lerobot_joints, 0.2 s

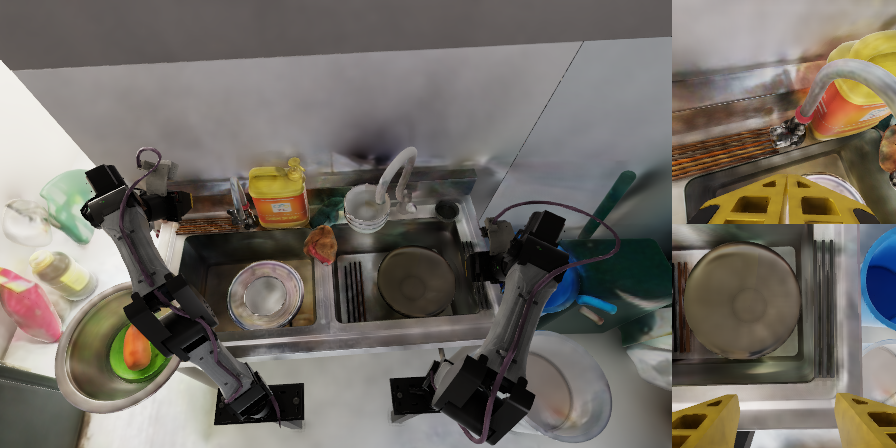R joints -36 71 70 -69 -14 -33, 233 -328 387, 41 1 -91, 1 -100 -1, 50. L joints 34 108 108 -60 43 34, 431 364 440, 68 -36 -64, -29 -93 22, 0. Camera -101 11 1140, 53 0 -85, -5 -100 -2
{"right_j1.pos": -35.7, "right_j2.pos": 70.8, "right_j3.pos": 69.7, "right_j4.pos": -69.2, "right_j5.pos": -14.3, "right_j6.pos": -33.3, "right_grip.pos": 53, "left_j1.pos": 33.7, "left_j2.pos": 108.2, "left_j3.pos": 107.6, "left_j4.pos": -59.9, "left_j5.pos": 43.0, "left_j6.pos": 33.7, "left_grip.pos": 0}

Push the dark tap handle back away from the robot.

{"right_j1.pos": -35.7, "right_j2.pos": 70.8, "right_j3.pos": 69.7, "right_j4.pos": -69.2, "right_j5.pos": -14.3, "right_j6.pos": -33.3, "right_grip.pos": 53, "left_j1.pos": 34.4, "left_j2.pos": 109.1, "left_j3.pos": 100.3, "left_j4.pos": -50.9, "left_j5.pos": 47.2, "left_j6.pos": 35.7, "left_grip.pos": 0}
